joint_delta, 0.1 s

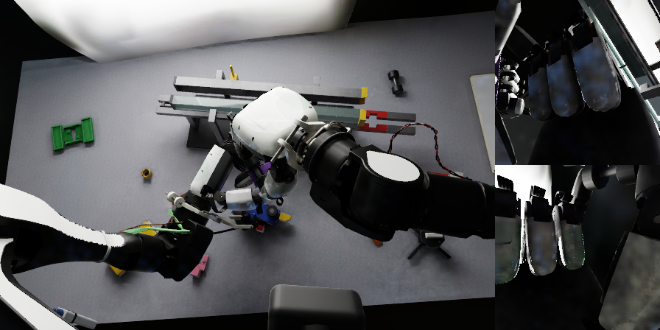R joints 9 -69 35 -46 -46 3, 308 84 254, -46 66 -59, -83 -56 2, 46, tips 47 109 71, 50 38 76, 23 76 8, 36 74 -7, 49 74 -22. L joints 64 -66 47 -21 -83 4, 323 54 189, 5 -86 50, 100 6 0, 10, tips 27 -97 61, 26 -60 64, 13 -81 3, 28 -79 -10, 44 -78 -23. Camera 142 22 852, 28 12 -95, 7 -99 -11

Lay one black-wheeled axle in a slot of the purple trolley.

R483505497486510510454t500500500 L498500499505499499490t500500500r500500500
